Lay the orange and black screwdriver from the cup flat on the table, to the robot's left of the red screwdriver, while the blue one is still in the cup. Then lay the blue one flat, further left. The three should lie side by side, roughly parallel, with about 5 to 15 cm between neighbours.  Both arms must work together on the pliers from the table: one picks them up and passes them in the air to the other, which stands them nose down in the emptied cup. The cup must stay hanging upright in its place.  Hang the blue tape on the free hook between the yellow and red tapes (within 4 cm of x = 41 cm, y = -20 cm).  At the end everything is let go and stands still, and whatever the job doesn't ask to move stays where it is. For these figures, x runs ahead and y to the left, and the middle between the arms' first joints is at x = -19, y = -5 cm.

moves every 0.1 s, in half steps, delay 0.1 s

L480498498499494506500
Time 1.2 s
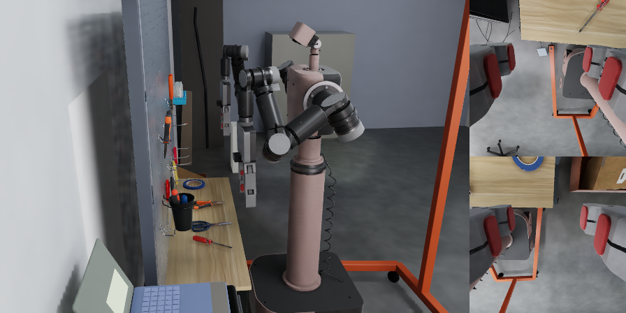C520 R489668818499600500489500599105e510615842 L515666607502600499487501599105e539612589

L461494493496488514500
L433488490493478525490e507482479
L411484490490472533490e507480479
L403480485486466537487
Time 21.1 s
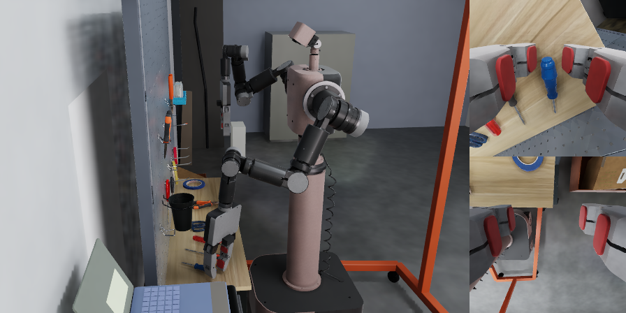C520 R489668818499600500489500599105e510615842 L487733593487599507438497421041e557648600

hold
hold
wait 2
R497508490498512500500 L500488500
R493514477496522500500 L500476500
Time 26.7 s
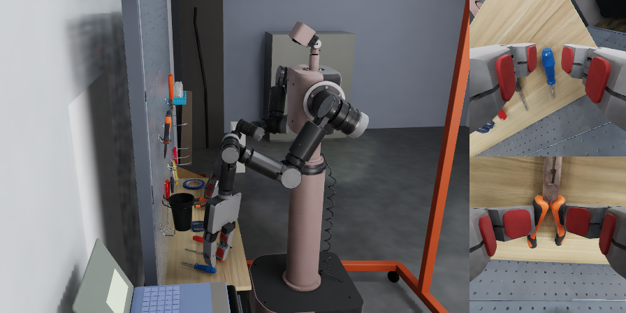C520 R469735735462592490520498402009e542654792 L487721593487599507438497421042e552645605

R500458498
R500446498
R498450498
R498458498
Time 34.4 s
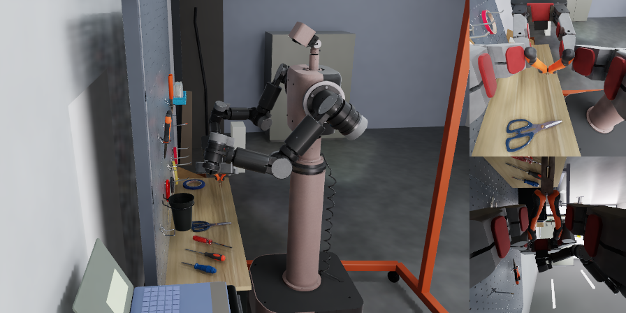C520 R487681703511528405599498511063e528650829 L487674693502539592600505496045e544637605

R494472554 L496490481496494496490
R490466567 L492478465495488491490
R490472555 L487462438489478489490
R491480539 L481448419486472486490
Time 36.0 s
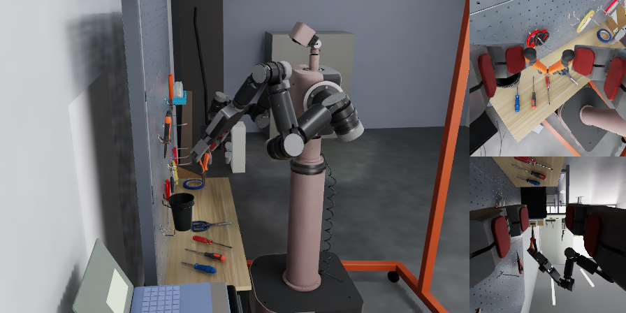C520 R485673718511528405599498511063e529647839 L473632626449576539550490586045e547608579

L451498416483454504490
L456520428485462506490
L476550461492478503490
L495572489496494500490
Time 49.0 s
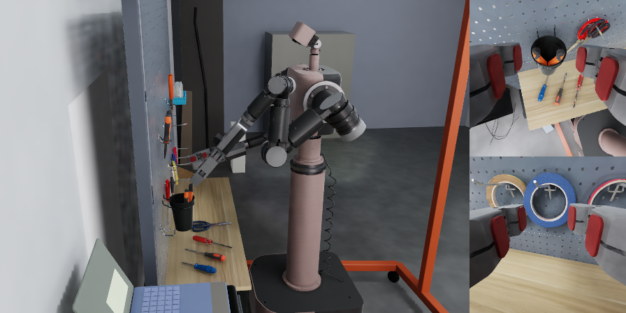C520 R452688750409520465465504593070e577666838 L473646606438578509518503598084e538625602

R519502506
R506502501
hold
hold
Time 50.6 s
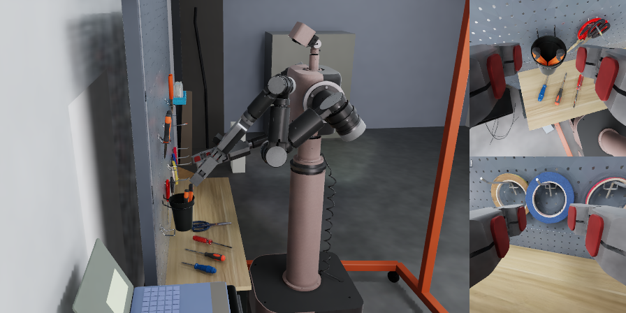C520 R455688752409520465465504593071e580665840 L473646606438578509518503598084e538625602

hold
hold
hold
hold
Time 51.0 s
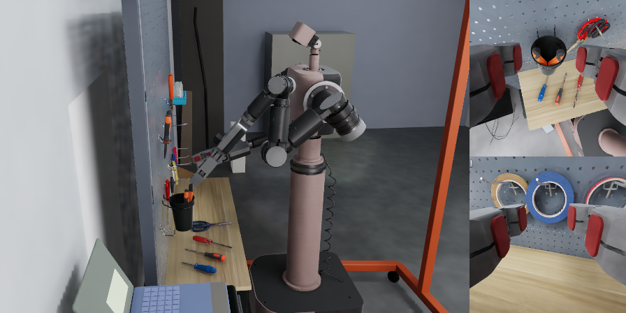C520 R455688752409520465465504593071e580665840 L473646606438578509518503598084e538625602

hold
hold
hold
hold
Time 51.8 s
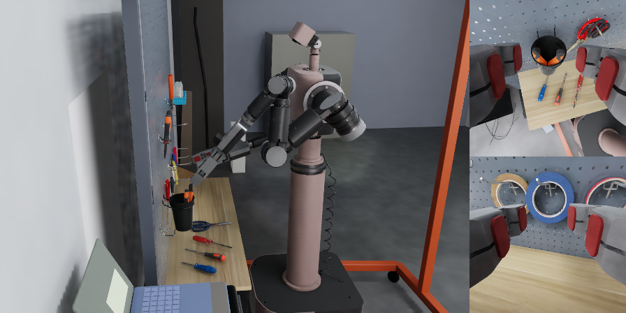C520 R455688752409520465465504593071e580665840 L473646606438578509518503598084e538625602

hold
hold
hold
hold
hold
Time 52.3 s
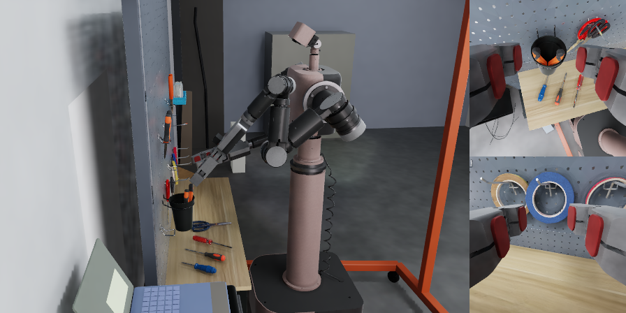C520 R455688752409520465465504593070e580665840 L473646606438578509518503598084e538625602

hold
hold
hold
hold
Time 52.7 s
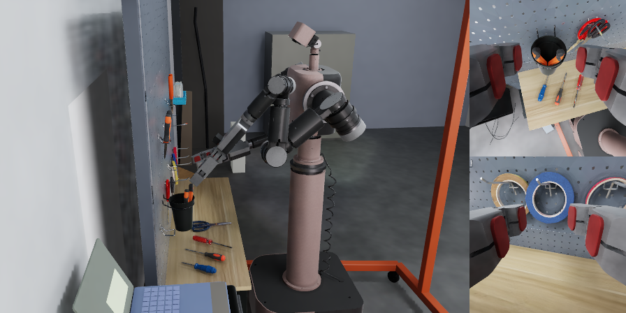C520 R455688752409520465465504593071e580665840 L473646606438578509518503598084e538625602

hold
hold
hold
hold
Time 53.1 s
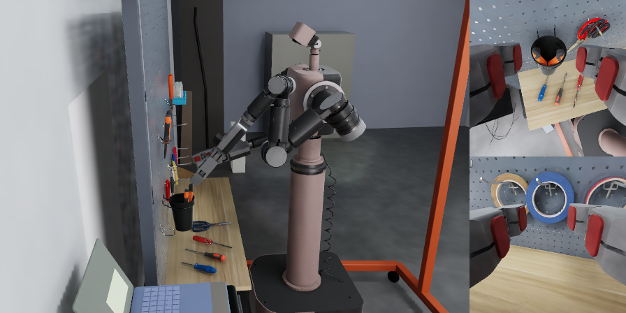C520 R455688752409520465465504593071e580665840 L473646606438578509518503598084e538625602

hold
hold
hold
hold
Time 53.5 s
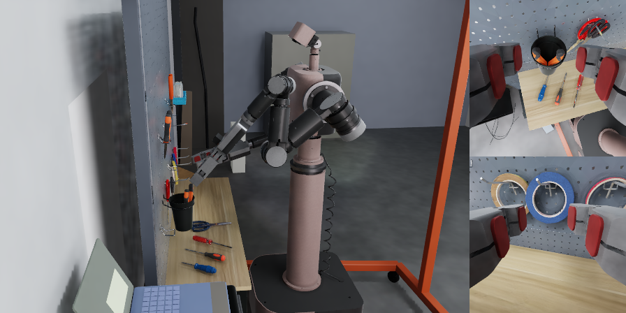C520 R455688752409520465465504593071e580665840 L473646606438578509518503598084e538625602

hold
hold
hold
hold
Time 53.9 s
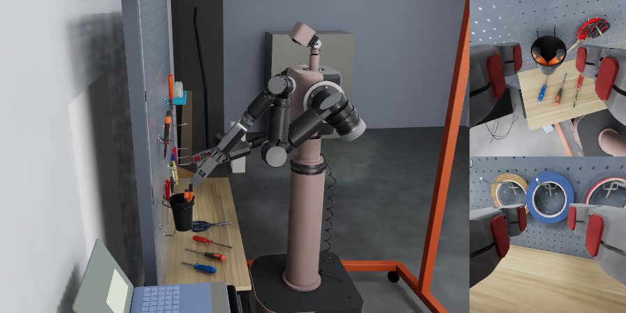C520 R455688752409520465465504593071e580665840 L473646606438578509518503598084e538625602

hold
hold
hold
hold
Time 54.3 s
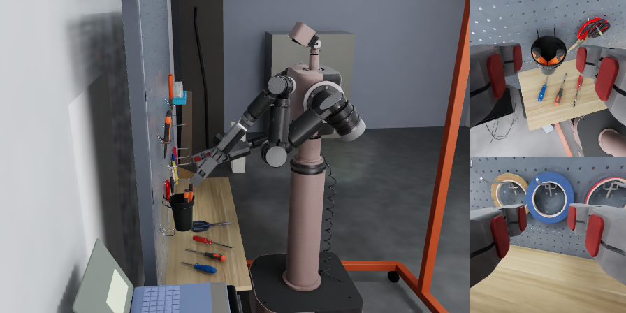C520 R455688752409520465465504593071e580665840 L473646606438578509518503598084e538625602

done
